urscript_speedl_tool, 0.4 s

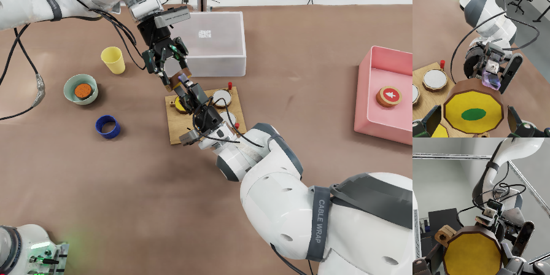R -83 639 436, -59 -40 70, 32 -91 -26, 76. L -88 641 442, 40 63 -66, -55 -42 -73, 84. Camera 867, 0 93 37, 100 0 0

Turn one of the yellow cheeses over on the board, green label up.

speedl(in_tool([-0.002, 0.004, 0.001, 0.00, 0.00, 0.01]), a=5) # right
rq_move(27) # right
speedl(in_tool([0.003, 0.001, -0.001, 0.01, 0.00, 0.00]), a=5) # left
rq_move(4) # left
